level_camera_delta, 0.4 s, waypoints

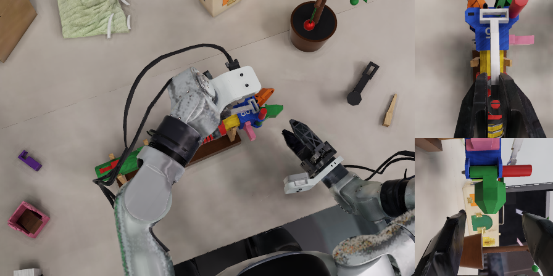R 163 850 281, -65 -1 76, 5 -100 2, 50. L 33 793 293, 33 93 14, 39 0 -92, 8. Camera 940, 0 96 30, 100 0 0

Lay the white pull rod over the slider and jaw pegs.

R500500500 L503503504500499501492
